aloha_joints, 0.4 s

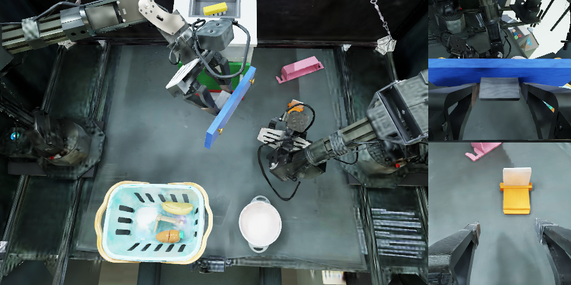R joints 15 21 35 -48 81 156, 90 -206 43, 83 -26 -49, -32 -95 -4, 60. L joints 19 0 -1 -46 63 50, 17 -3 306, -47 -63 -62, -87 44 21, 50. Camera -244 3 777, 34 2 -94, 3 -100 -1
[0.328, -0.001, -0.016, -0.801, 1.096, 0.876, 0.78, 0.268, 0.361, 0.618, -0.830, 1.420, 2.714, 0.94]

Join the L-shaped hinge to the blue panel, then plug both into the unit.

[0.328, -0.001, -0.016, -0.801, 1.096, 0.876, 0.12, 0.224, 0.408, 0.640, -0.821, 1.410, 2.730, 0.95]
